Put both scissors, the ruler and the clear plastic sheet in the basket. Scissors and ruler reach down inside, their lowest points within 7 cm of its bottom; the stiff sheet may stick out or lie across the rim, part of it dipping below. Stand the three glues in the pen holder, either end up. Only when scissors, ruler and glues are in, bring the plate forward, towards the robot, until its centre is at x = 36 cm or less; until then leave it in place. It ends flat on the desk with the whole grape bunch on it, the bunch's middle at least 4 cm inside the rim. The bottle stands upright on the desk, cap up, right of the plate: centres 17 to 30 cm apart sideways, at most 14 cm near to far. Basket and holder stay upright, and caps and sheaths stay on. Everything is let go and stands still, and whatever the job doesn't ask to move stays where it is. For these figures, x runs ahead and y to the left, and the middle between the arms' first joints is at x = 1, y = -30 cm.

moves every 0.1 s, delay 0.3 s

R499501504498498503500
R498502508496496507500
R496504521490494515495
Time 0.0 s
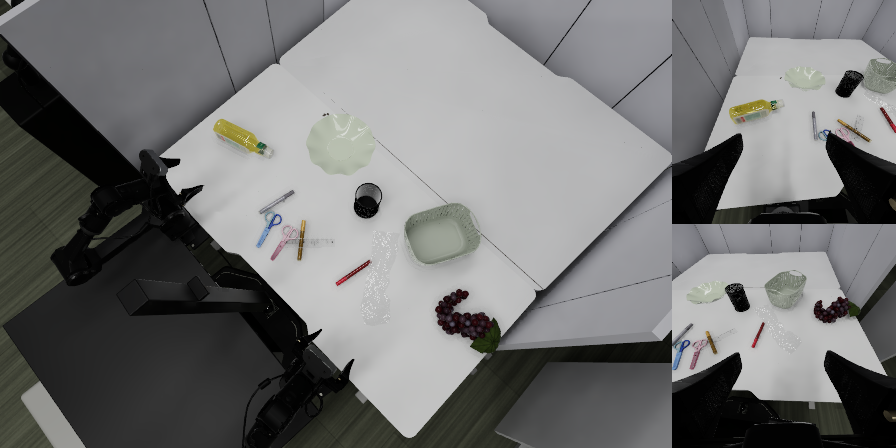C573 R504792260556552564575501434100 L406788374566552553564496424100

R494506531485492522495
R490510542481493527492
R487514550479494528494
R484518555477501525491
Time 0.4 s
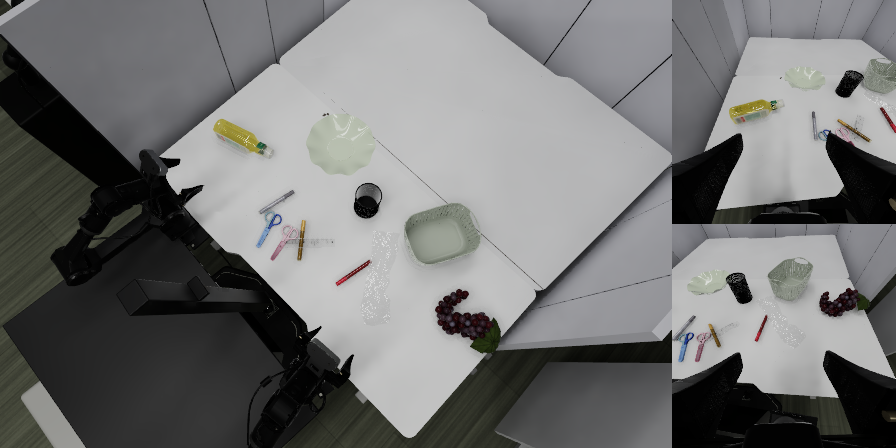C573 R504793263547563561577504437097 L406788374566552553564496424100

R484522558476506521493
R482528563477512518489
R480533566478516515492
R478538570482522512489
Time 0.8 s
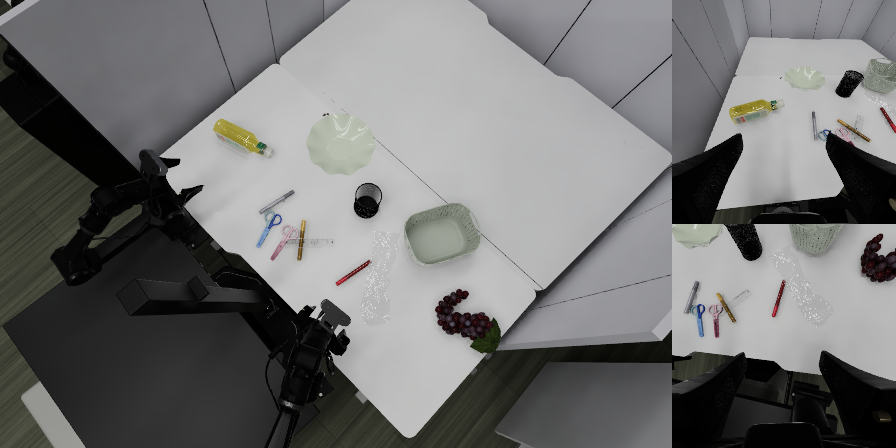C573 R498798277518589541578512439086 L406788374566552553564496424100

R477541572485527510492
R478544573489531507488
R480546572492533506491
R483547568495533504489
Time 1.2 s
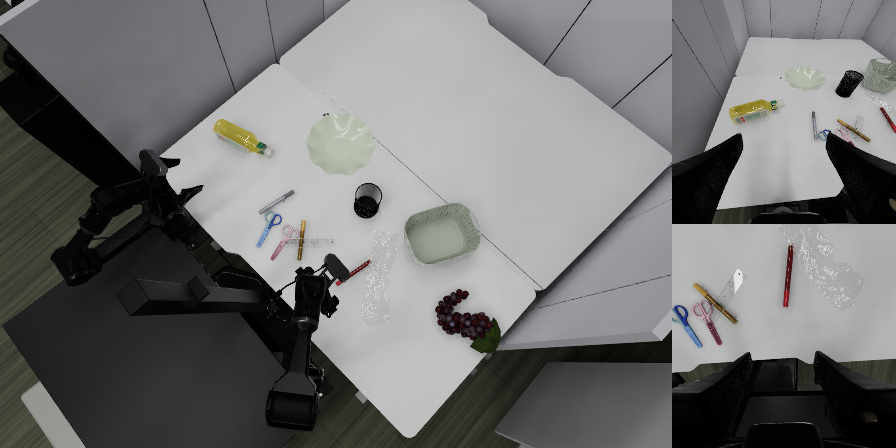C573 R491809299508599511563504423072 L406788374566552553564496424100

R485546565498533503492
R488540554499529502492
R491533545500525502495
R493523531501518501500
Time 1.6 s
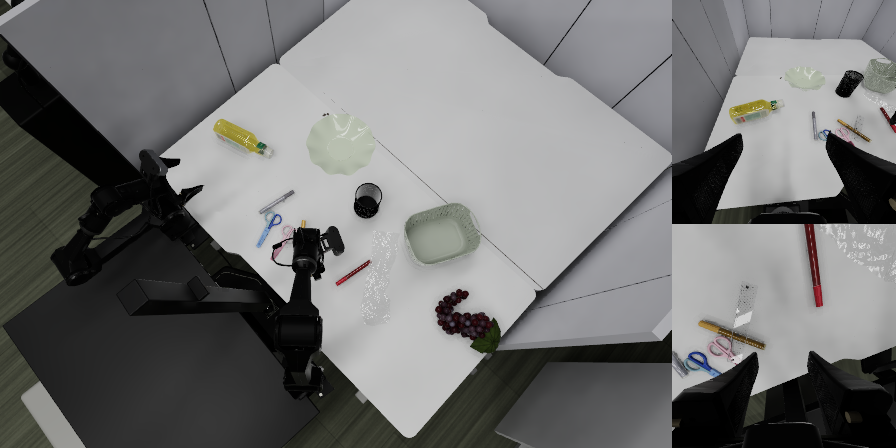C573 R485825323504600498531497405057 L406788374566552553564496424100

R494516522501512501500
R496508513501506501500
R497504507501503501500
R497502504
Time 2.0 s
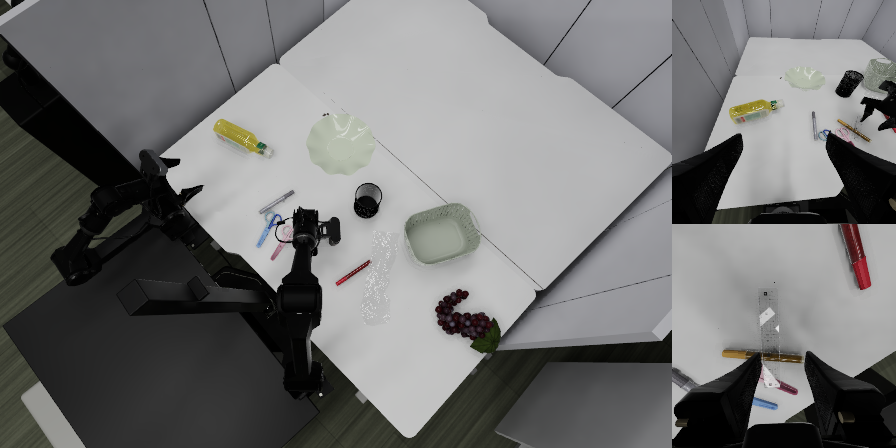C573 R483835337502600496505496400052 L406788374566552553564496424100

R498501503
R498501503
R498502502
R498501502
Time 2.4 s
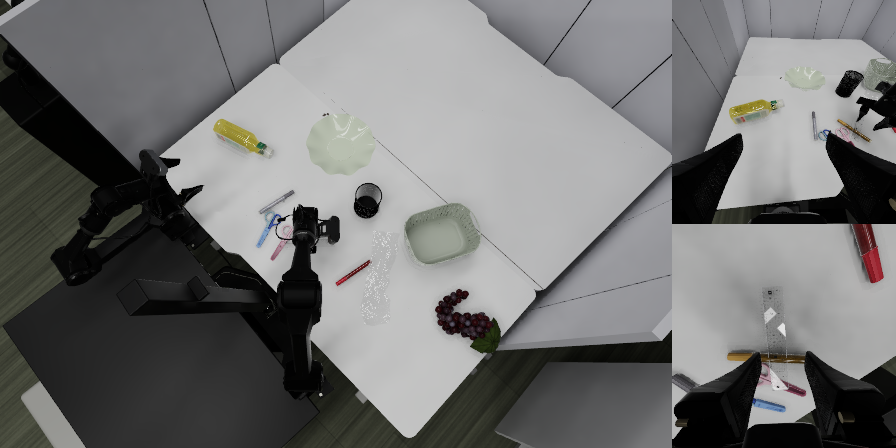C573 R482837339502600496502496400052 L406788374566552553564496424100

R499501501
hold
hold
hold
R502506503500498500500
